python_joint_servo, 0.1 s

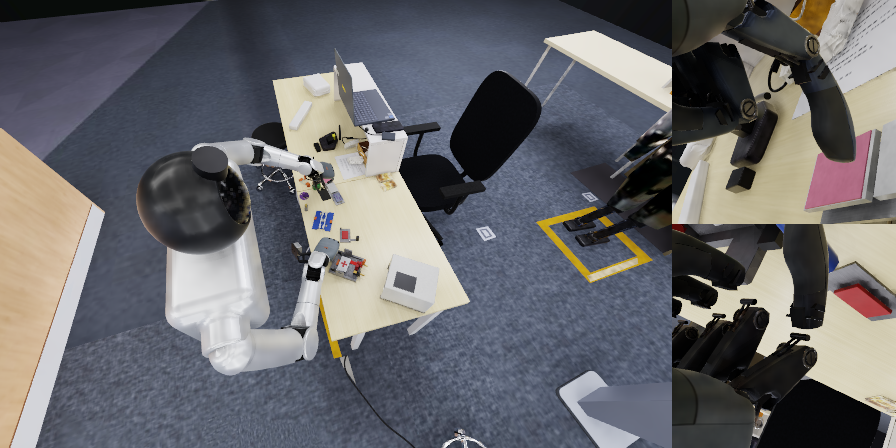R joints -26 -1 66 -83 61 28 9, 297 46 63, 9 4 -99, 57 82 9, 32, tips 22 90 50, 6 148 132, -22 87 78, -43 102 82, -63 120 75. L joints -39 44 -54 -78 -23 -37 34, 427 434 75, -22 39 -90, -98 -9 20, 62, tips 20 -57 57, 17 -157 141, -18 -101 59, -38 -117 63, -56 -130 67. Camera 177 -462 1081, 19 52 -83, 94 -34 0
right.servo_j([-0.462, -0.024, 1.153, -1.449, 1.067, 0.480, 0.155])
right.gripper.move(0.032)
right.move_thumb(0.022, 0.090, 0.050)
right.move_index(0.006, 0.148, 0.132)
right.move_middle(-0.022, 0.087, 0.078)
right.move_ring(-0.043, 0.102, 0.082)
right.move_little(-0.063, 0.120, 0.075)
left.servo_j([-0.686, 0.769, -0.939, -1.353, -0.403, -0.639, 0.590])
left.gripper.move(0.062)
left.move_thumb(0.020, -0.057, 0.057)
left.move_index(0.017, -0.157, 0.141)
left.move_middle(-0.018, -0.101, 0.059)
left.move_ring(-0.038, -0.117, 0.063)
left.move_little(-0.056, -0.130, 0.067)

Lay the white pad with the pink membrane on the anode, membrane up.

right.servo_j([-0.471, -0.054, 1.136, -1.486, 1.042, 0.512, 0.137])
right.gripper.move(0.040)
left.servo_j([-0.698, 0.760, -0.938, -1.322, -0.406, -0.655, 0.600])
left.gripper.move(0.070)
left.move_index(0.017, -0.156, 0.141)
